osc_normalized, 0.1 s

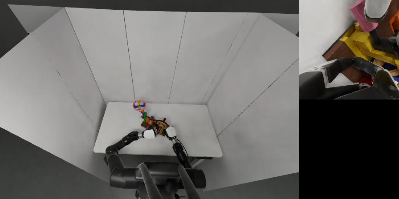R 446 -105 29, 43 33 -84, 77 35 53, 0, tips -4 144 170, -4 162 173, -9 119 109, -35 125 113, -59 129 105. L 417 -31 78, 58 -61 -54, -39 -79 48, 30, tips 8 123 181, 8 176 179, 12 121 112, 39 124 115, 64 129 106. Camera -107 55 1200, 64 -1 -77, 1 -100 1

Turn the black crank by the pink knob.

[0.000, 0.000, 0.000, 0.000, 0.000, 0.000, 1.00, 0.000, 0.000, 0.000, 0.000, 0.000, 0.000, 0.000, 0.000, 0.000, 0.000, 0.000, 0.000, 0.000, 0.000, 0.000, -0.001, -0.002, -0.002, 0.000, 0.000, 0.000, 0.29, 0.000, 0.000, 0.000, 0.000, 0.000, 0.000, 0.000, 0.000, 0.000, 0.000, 0.000, 0.000, 0.000, 0.000, 0.000]
